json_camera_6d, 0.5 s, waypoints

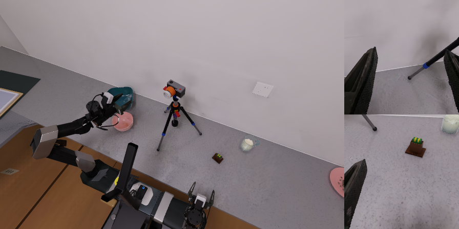R 157 371 925, 41 -66 62, 91 33 -25, 88. L -249 -83 977, 62 -61 49, 78 51 -36, 64. Camera 1152, 0 -59 -81
{"right": {"position": [0.157, 0.371, 0.925], "rotation": [0.039, -0.671, -0.740, 0.910, 0.330, -0.251], "gripper": 0.088}, "left": {"position": [-0.249, -0.083, 0.977], "rotation": [0.025, -0.611, -0.792, 0.782, 0.505, -0.365], "gripper": 0.064}}

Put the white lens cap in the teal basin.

{"right": {"position": [0.157, 0.371, 0.925], "rotation": [0.039, -0.671, -0.740, 0.910, 0.330, -0.251], "gripper": 0.088}, "left": {"position": [-0.054, -0.080, 0.924], "rotation": [0.003, -0.591, -0.807, 0.784, 0.502, -0.365], "gripper": 0.064}}
